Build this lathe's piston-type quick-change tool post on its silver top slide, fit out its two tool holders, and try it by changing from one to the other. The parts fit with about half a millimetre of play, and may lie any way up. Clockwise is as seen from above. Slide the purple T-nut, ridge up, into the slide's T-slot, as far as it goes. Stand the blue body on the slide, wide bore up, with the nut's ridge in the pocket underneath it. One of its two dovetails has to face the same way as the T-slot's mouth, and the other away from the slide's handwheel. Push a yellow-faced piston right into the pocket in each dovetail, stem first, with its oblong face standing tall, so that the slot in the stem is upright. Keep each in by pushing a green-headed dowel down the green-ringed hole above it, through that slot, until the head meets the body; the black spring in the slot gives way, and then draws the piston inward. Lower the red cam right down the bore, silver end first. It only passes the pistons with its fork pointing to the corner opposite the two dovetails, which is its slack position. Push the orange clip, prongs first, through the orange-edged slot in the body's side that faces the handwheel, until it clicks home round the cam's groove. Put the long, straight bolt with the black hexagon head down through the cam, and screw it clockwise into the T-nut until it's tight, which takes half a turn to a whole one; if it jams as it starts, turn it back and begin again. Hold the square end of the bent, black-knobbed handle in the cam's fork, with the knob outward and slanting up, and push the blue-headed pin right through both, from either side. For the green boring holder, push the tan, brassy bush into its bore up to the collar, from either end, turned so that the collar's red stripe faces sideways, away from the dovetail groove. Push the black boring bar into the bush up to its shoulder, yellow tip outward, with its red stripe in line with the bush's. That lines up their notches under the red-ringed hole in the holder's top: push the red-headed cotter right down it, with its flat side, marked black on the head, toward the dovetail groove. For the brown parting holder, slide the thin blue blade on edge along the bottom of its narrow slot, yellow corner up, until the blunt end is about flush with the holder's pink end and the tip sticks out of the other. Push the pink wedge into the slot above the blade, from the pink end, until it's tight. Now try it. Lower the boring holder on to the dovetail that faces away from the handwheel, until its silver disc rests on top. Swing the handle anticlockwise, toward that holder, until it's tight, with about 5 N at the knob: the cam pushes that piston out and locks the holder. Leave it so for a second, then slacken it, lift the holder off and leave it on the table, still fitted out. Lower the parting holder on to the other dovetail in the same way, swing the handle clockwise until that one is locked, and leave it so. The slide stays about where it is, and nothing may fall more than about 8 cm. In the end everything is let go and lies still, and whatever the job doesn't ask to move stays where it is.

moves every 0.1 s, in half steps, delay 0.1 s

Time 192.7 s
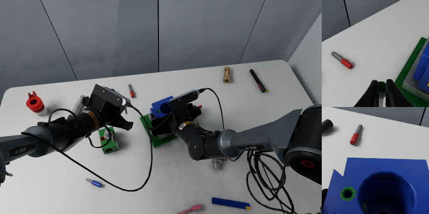C556 R506657344461552576589499546088 L475645342544552573585501448009

hold
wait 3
R502504500
R502506500
R500508500
R500510500
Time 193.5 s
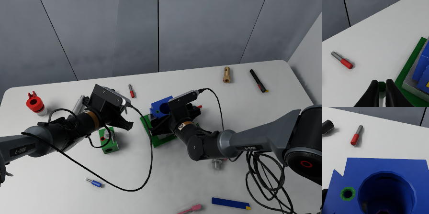C556 R506657344461551577589499546088 L475645342544552573585501448009

R500510500
R500508500
R498506498
R498508498
R501512496
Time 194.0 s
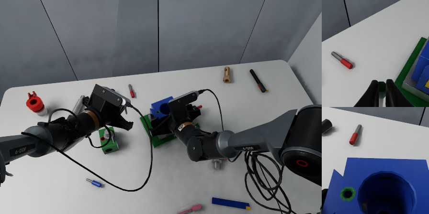C556 R506658345461551577589499545088 L475645342544552573585501448009

R501514496496498499490
R501516494
R501518492494498497490
R503518492494498497490
R503518492494498497490
R503518492494498497490
R503518492494498497490
R503518492494498497490
R503518492494498497490
R503516494494498497490
R501516492494498497490
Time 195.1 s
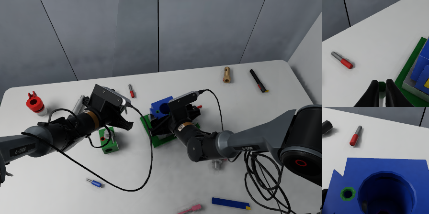C556 R506658345461550577589499545088 L475645342544552573585501448009

R501516492
R501514492
R503514494
R503514494
R501514494
R501512494
R501512494
R503512494
R503510496
R503508496
R503508496
R503508496
R503508496
R503506496
R502506498
R502506498
R502506498
R501506496
R501506496
R502506498
R502506498
R502506498
R500506498
R502504498
R502504498
R502504498
R502504498
R500496498
R500486498
R500480498
R502474500
R501474504
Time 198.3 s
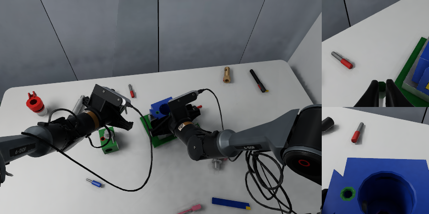C556 R506658344461553575589500546088 L475645342544552573585501448009

R499472508508502503490
R497470510508502503490
R499470510507502505490
R497470510508502503490
R497470510508502503490
R499472510508502503490
R497474508507502505490
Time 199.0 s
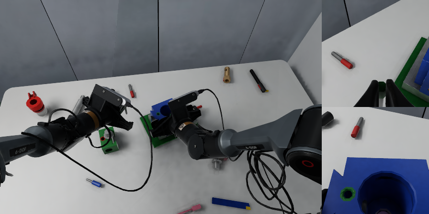C556 R506659343461555574589500546088 L475645342544552573585501448009

R497476510507502505490
R497478510507502505490
R497478508507502505490
R497478508508502503490
R497480508508502503490
R497480510508502503490
R497482510505500505490
R497482510505500505490
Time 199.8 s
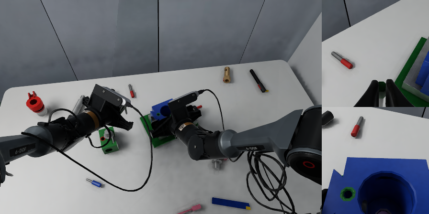C556 R506659343462555574589499546087 L475645342544552573585501448009

R497484510505502505490
R497486508
R497488506
R497492504
R498496502
